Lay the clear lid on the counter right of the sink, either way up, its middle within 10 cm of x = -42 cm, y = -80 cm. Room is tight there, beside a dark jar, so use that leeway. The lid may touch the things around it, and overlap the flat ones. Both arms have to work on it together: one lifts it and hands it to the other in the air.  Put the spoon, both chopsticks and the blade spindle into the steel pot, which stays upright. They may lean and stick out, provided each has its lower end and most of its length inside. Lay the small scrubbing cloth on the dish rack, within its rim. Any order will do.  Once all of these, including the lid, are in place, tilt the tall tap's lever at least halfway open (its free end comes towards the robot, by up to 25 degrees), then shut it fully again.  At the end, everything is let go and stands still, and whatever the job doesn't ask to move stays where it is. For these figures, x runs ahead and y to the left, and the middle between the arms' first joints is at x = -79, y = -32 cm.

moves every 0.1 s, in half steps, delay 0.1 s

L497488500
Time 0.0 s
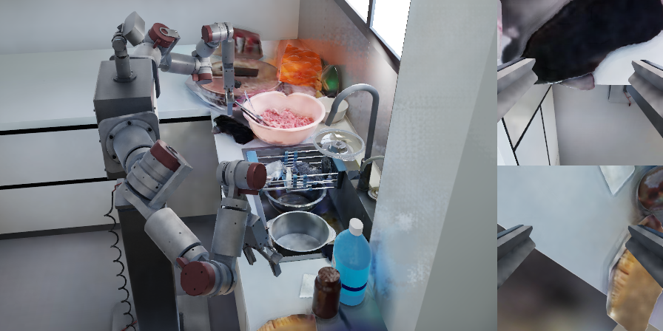C535 R512779523529596502571480433082e481734473 L478779756499600500513500401082e449733791

R501498504 L496476498
R501498504 L492448499e512448519
R501498504 L487424501e515424524
R501498504 L505406485495520491500
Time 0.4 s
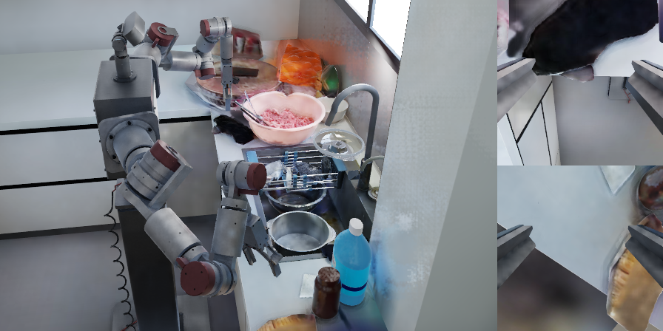C535 R512779522529596502571480433082e481734473 L476772756498600500513500401082e451726792

R501498504 L519398464491538484500
L538412440488546481500e542438484
L554428426487552477500e537444481
L564458412491536484490
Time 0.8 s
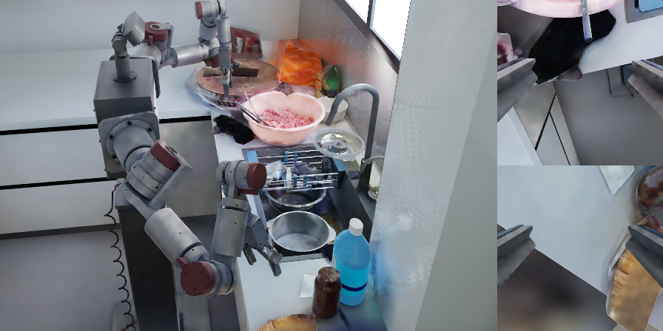C535 R512779522529596502571479433082e481734473 L480755747507599492485494401082e459714790

L572482400495522491490
L571500395496512495484e552474441
L571510395499504498490e545470442
L573512401502502499485
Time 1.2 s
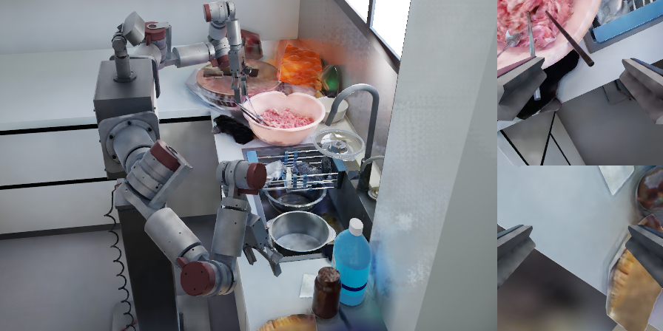C535 R512779522530596502571479433082e481734473 L495753727511599487472491405067e469709779

L572512397502502499490
L571514395500504500485
L568516395499506498490
L568524398502516499485
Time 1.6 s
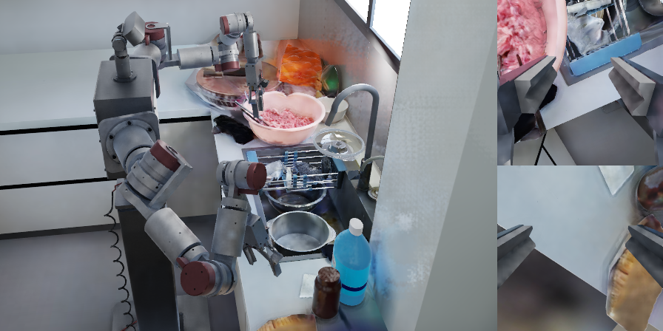C535 R512779522530595502571479433082e482734473 L511757706511599487471491405049e478706762

L569532402506528498490
L556542424509542498491
L543550443510556496495
L532550464510556496500
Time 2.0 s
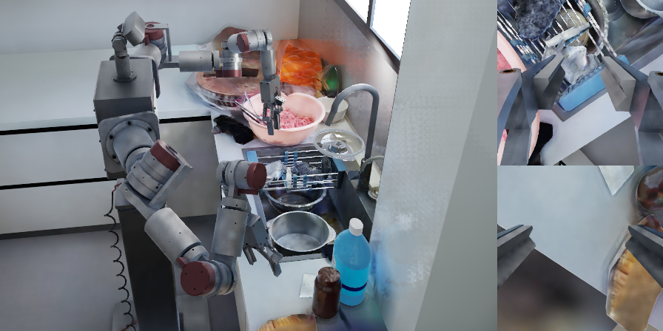C535 R512779522530595502571479433082e482734473 L523764690510599489451495413036e483705746

L521548476511556498500
L518548481511558498500
L520548483510558496500
L520548483510556496500
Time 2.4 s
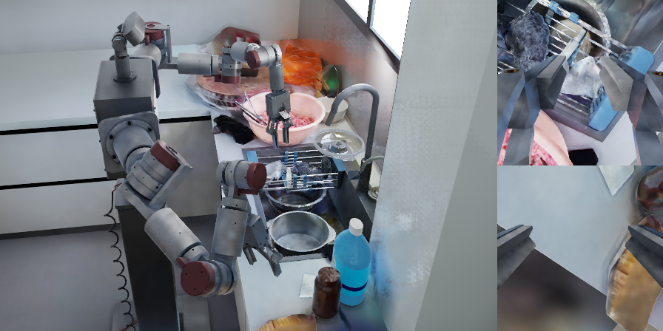C535 R512779522530595502571479433082e482734473 L530777685509599494414504449034e483706736

L518548484511556498500
L518546481511556498494
L518546481510556496494
L512560487506536498500
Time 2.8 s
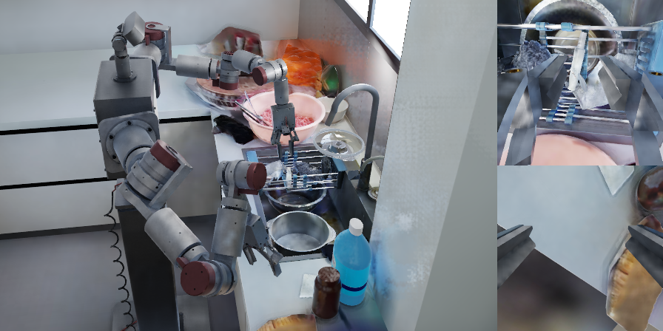C535 R512779523530595502571479433082e482734473 L534786683509600498401509486031e482709729

L505572490504518499500
L499554493503508500500
L496532495
L499512496
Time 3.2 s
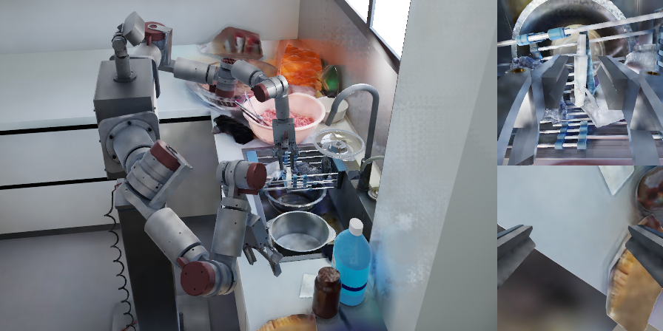C535 R512779523530595502571479433082e482734473 L536800681510599500401510505029e481715725

hold
L500494497
L500494497
L500496497
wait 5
L502510499497502500500
L505522496494502500500
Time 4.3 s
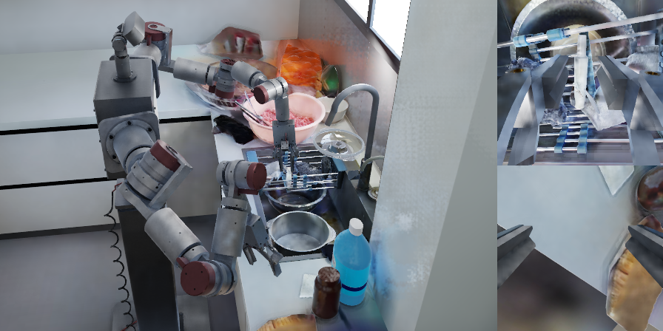C535 R512779523530595502571479433082e482734473 L536801681511599499401511505029e480716724

L508548493490502501500
L508568491486504502500
L503562495491502502500
L502548496
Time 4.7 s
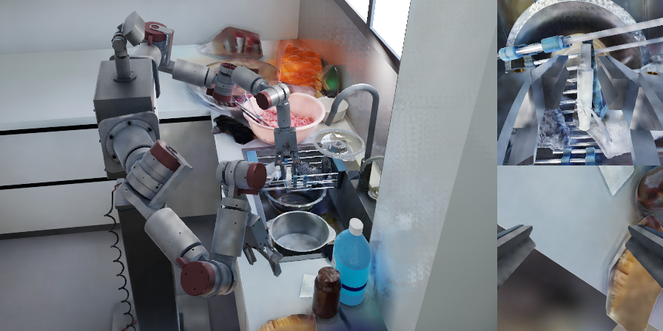C535 R512779523530595502571479433082e482734473 L538811680510599492401511507029e479720726

L502534496
L499526496
L500514497498500501471
L499504498498500501471
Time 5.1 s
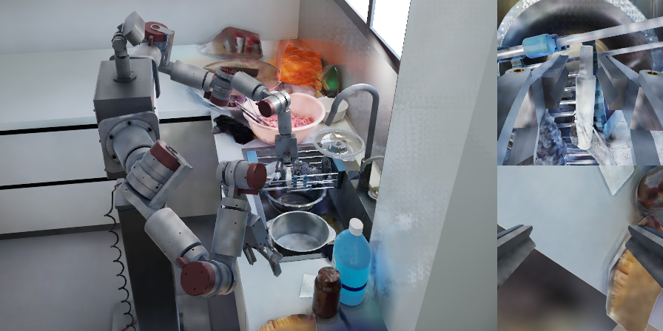C535 R512779523530595502571479433082e482734473 L539818679510599491401511507024e478723723

L499500498499498498482
L500502500500500500482
L500502503500500500482
hold
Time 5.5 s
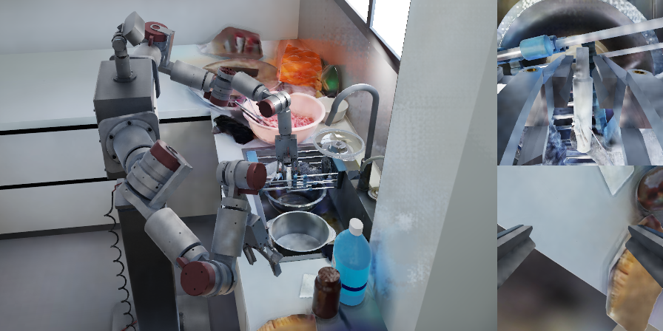C535 R512779523530595502571479433082e482734473 L539818678510599490401511507019e478723723

hold
hold
hold
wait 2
L498490507
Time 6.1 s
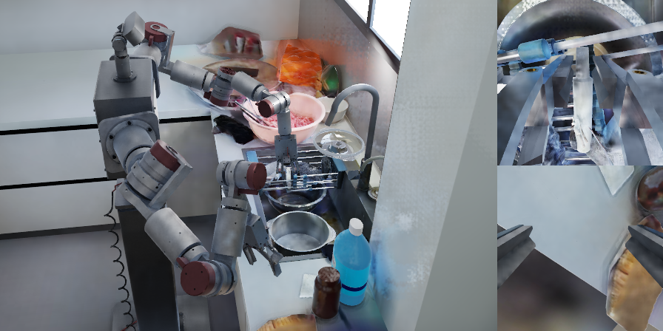C535 R512779523530595502571479433082e482734473 L538818678510599490401511507019e478723723

L499480514
L500450521
L500422524
L505394514
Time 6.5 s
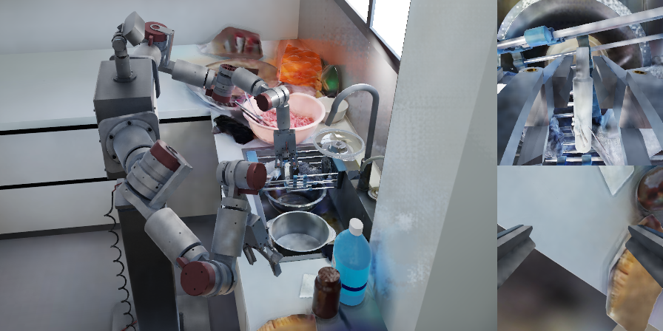C535 R512779523530595502571479433082e482734473 L537811681509599490401510507019e479721729

L506374500
L513390454488490495490
L520414413476478491490
L521446391469474492490
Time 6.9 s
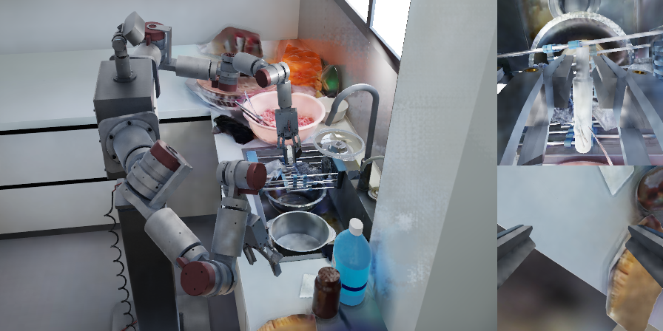C535 R512779523530595502571479433082e482734473 L539791679511599488401512502019e482712732

L524466375465470491490
L523480371463466488490
L523486371463468488490
L524500375460466487490
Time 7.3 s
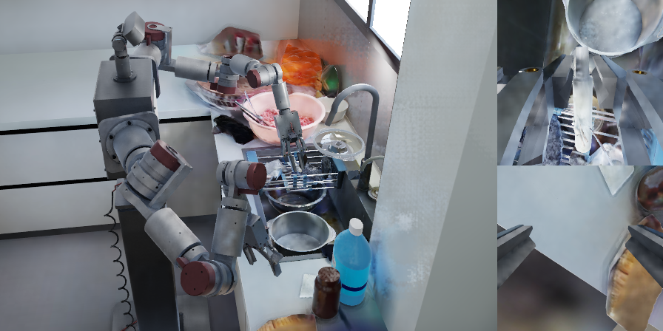C535 R512779523530595502571479433082e482734473 L545782650526590465406516470019e481715729

L526508378457462487490
L524520385457462487490
L524524388457462487490
L515548405465470488490
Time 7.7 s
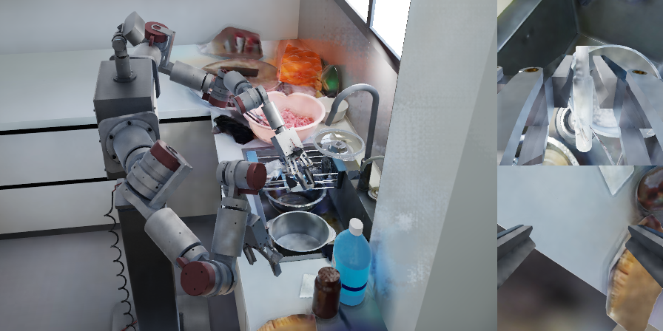C535 R512779523530595502571479433082e482734473 L551782627545574450420509441019e477726725

L508572421470476490490
L496588456485488495490
L482598486
L487590501
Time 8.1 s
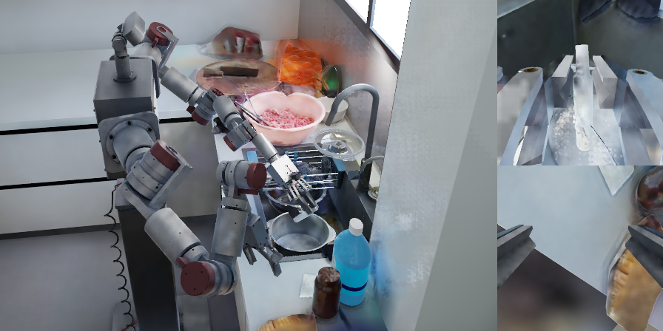C535 R512779523530595502571479433082e482734473 L554795612560559446433500426019e466741714

L487590506
L485580508e476522491
L482572510e479520494
L488558508
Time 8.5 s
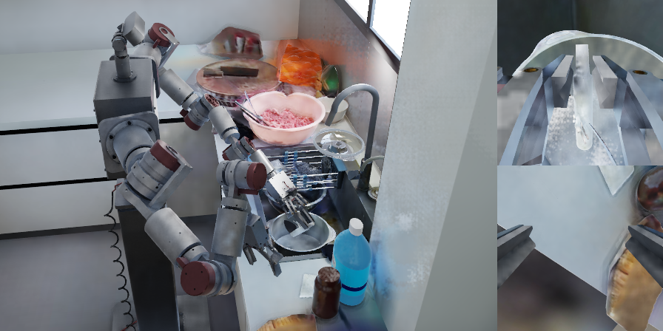C535 R512779523530595502571479433082e482734473 L552814613560559446433499426019e460746711

L491548505
L492534497
L495526497
L498510494497500500519
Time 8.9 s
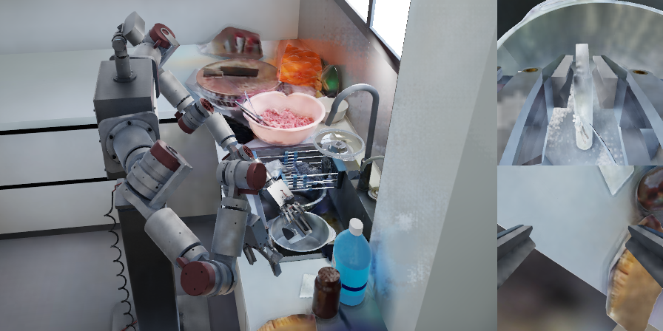C535 R512779523530595502571479433082e482734473 L551825615560559446433501426019e455749707

L498500494499500498519
L497500497500502500516
hold
hold
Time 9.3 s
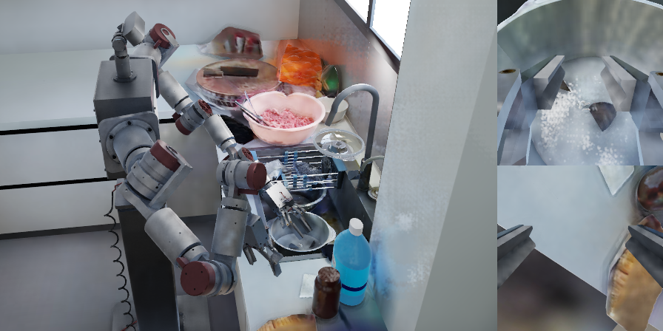C535 R512779523530595502571479433082e482734473 L550826615560559446433500426037e453749704

hold
hold
hold
hold
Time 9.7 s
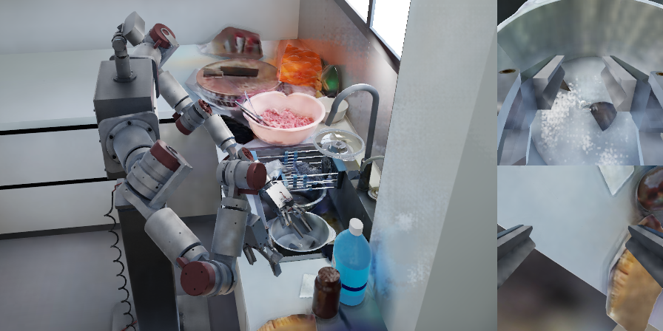C535 R512779523530595502571479433082e482734473 L550826615560559446433500426037e454749705

hold
hold
L497488503
L495478504
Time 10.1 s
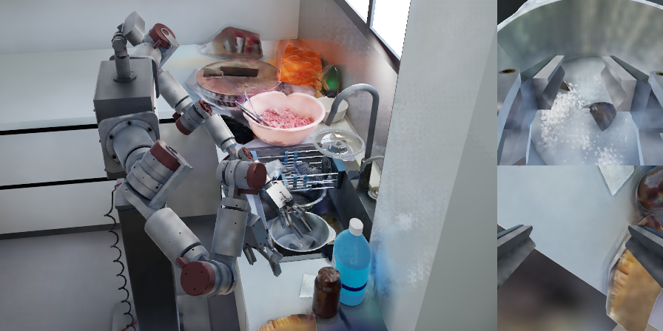C535 R512779523530595502571479433082e482734473 L550825614559559445433499426037e454749706

L492458518
L484436522
L474418522502498499507
L458402510502498499507
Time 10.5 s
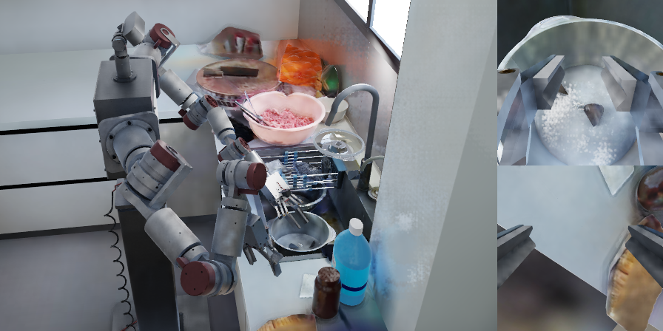C535 R512779523530595502571479433082e482734473 L546814616559559445432499426038e459750718

L444402494500498500515e529478533
L436406479500498500512e526474509
L428410473504504499518
L420418469505506503513
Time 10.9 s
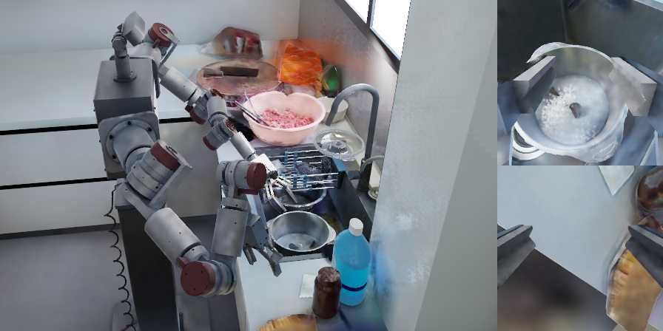C535 R512779523530595502571479433082e482734473 L533794614560559446433500426055e465746723

L406440468511514509515
L392458467518522514510
L386480470521528518510e534430460
L382496468526532520506e530420452
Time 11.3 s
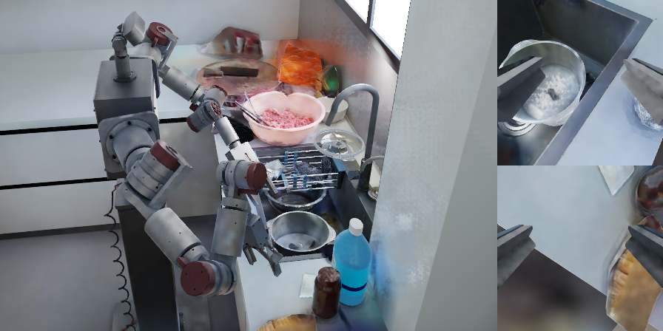C535 R512779523530595502571479433082e482734473 L515783608550568446426501432072e468740718

L404498478526528517507
L418498479519522515505
L444498485512514511500
L467498489508510506500e508460482
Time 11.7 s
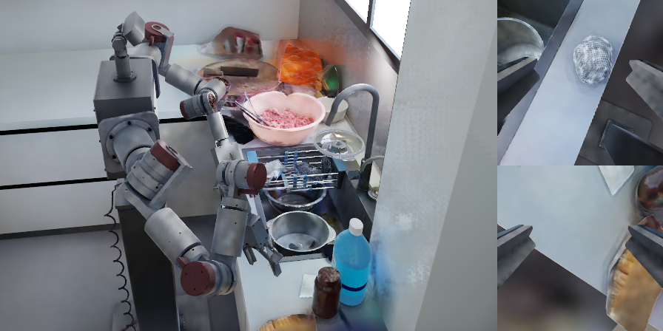C535 R512779523530595502571479433082e482734473 L492784603528583452413500450080e472726708

L485500495503504503500e509470495
hold
hold
hold
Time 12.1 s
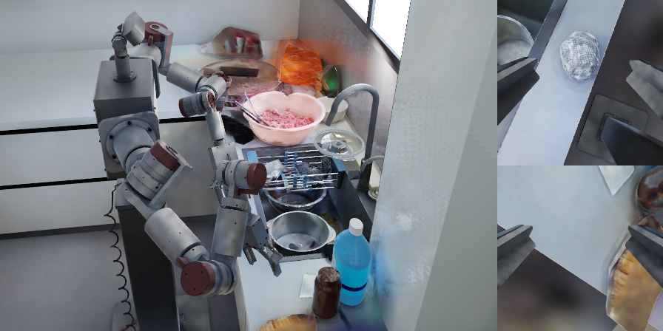C535 R512779523530595502571479433082e482734473 L489783602525585453412500453080e473722706

hold
L502508496
L506516492
L512538484
L517554474e493498483
L514552474e493492480
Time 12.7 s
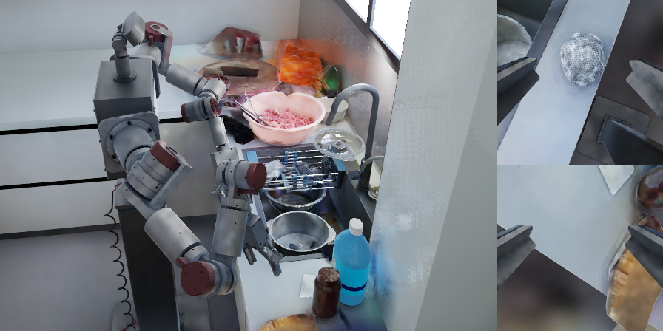C535 R512779523530595502571479433082e482734473 L491787600525584453412499453080e472723705

L516540478
L508530482
L502524487
L500512494500500500460
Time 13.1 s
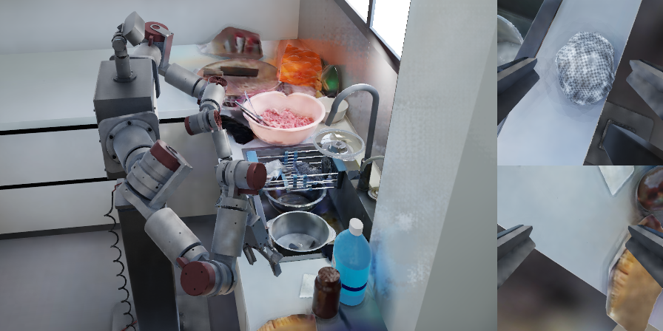C535 R512779523530595502571479433082e482734473 L494797595525584453412500452080e470723701

L499504498500500500460e503488497
L500500500500500500460e504488499
L503498500502500499460
L500500500500500500460
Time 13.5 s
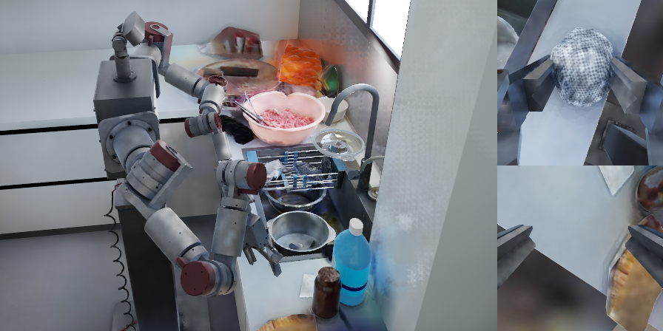C535 R512779523530595502571479433082e482734473 L494798594525585453412500453045e470722701

L500500500500500500460
L501500502500500500460
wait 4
L500488503
L500476506
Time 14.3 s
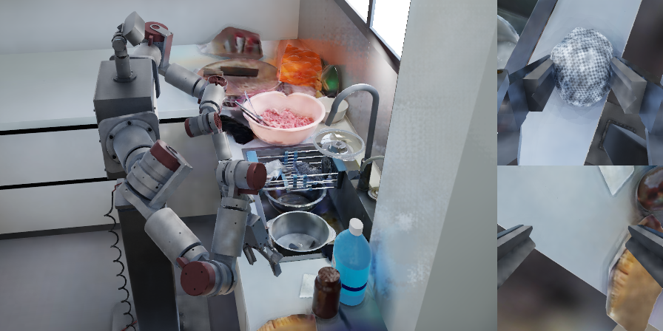C535 R512779523530595502571479433082e482734473 L494798595525585453412500453045e470722701

L502446517
L502422527503500500490e528442520
L528440566507502499490e538444546
L552464601511506498490
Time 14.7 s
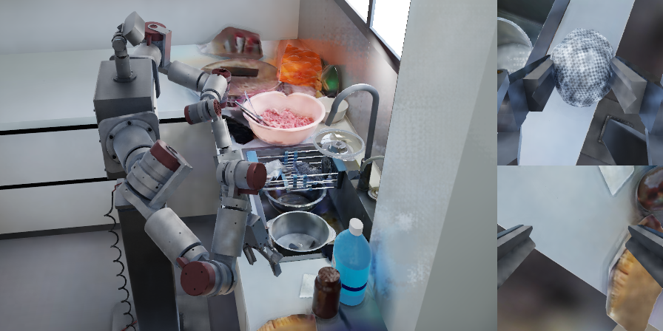C535 R512779523530595502571479433082e482734473 L494787600524585454411500454045e474715705

L563486617514504501490
L566496618514502501490
L565500619514502501490
L563502620514502501490
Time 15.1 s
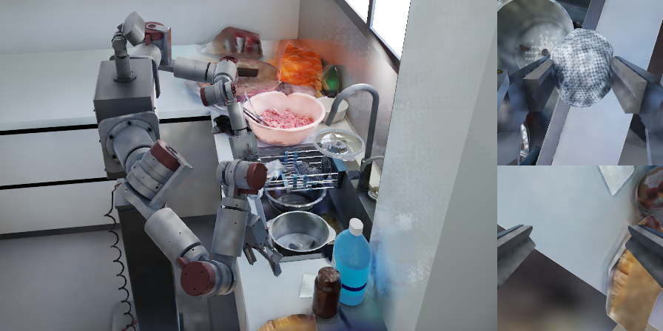C535 R512779523530595502571479433082e482734473 L506784624522590462409505458045e480710721

L563502620514502501490
L562502622514502501490
L563502620514502501490
L562502619514502501490
